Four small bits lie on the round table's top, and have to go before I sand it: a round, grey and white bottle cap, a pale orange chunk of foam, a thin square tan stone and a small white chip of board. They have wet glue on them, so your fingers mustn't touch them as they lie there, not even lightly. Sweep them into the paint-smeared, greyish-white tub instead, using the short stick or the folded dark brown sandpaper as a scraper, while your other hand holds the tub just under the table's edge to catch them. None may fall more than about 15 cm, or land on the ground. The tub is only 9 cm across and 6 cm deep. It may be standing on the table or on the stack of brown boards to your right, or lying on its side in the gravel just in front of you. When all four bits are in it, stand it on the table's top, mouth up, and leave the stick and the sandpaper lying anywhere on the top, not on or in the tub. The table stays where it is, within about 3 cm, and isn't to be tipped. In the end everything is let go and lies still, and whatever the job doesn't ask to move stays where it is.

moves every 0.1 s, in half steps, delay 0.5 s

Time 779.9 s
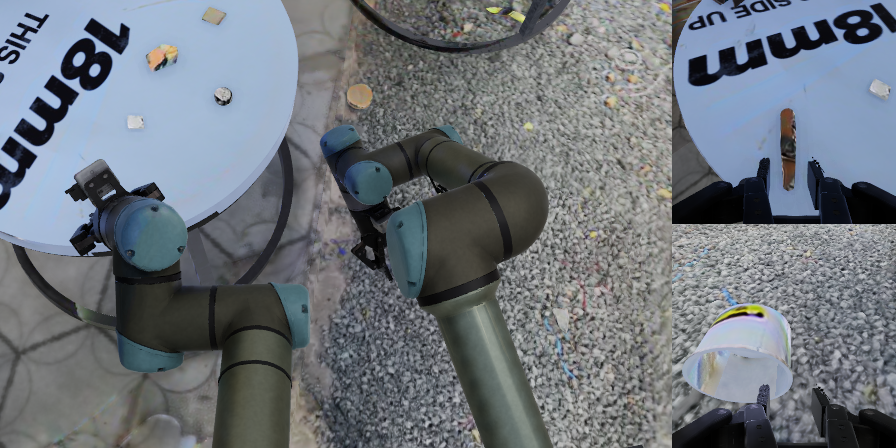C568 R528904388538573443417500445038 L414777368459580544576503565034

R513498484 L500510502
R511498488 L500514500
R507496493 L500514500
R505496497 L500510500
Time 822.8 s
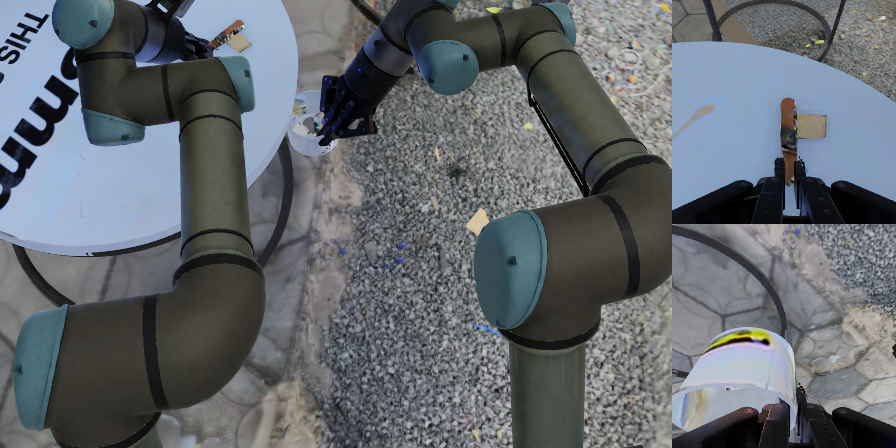C568 R489807412447576462555496417007 L444783441535583542574503433010

L520498481
L520498481
L522498480
L525498474
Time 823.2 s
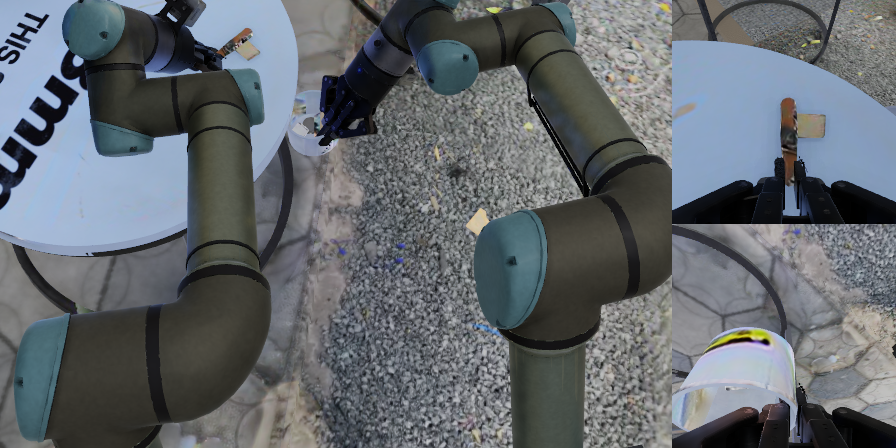C568 R489807412447576462555496417007 L448783437535583542574503433010

L525498474
L525498476
L525498474
L520498481
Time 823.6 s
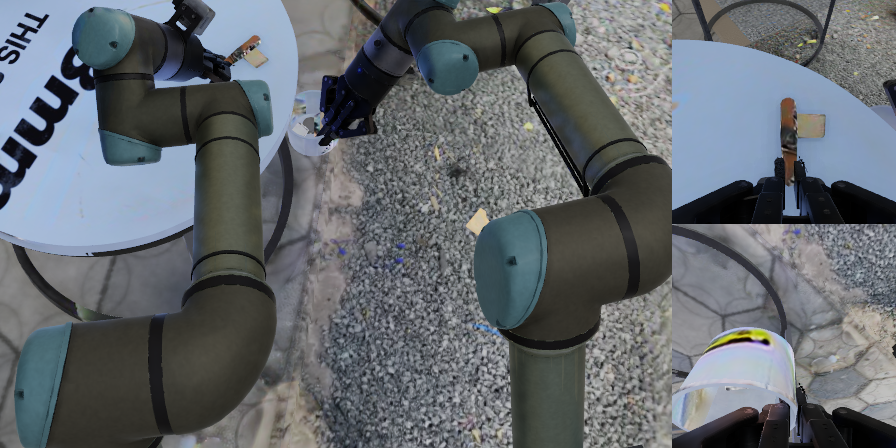C568 R489807412447576462555496417007 L452783434535584542574503433010

L520498481
L522498480
L525498474
L525498474
